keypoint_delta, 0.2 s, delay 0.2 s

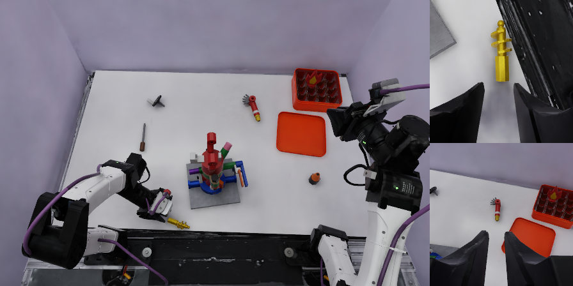R 296 564 427, -31 12 94, 95 8 30, 17. L -153 919 278, 71 65 -28, -37 -1 -93, 33. Camera 965, 0 86 51, 100 0 0

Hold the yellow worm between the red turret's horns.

R500500500496499499505500502 L503499496509487496509488496
